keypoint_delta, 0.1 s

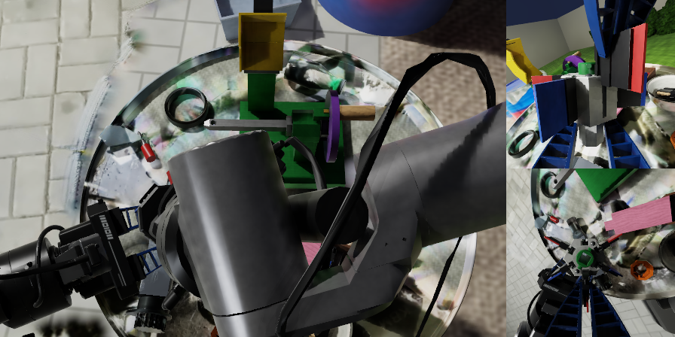R -78 597 182, -24 92 32, 74 38 -55, 9. L -92 682 225, 91 9 41, 37 26 -89, 30. Camera 797, 0 91 41, 100 0 0

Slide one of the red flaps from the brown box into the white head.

R497504500507503495494496505 L500500500489492527511508474
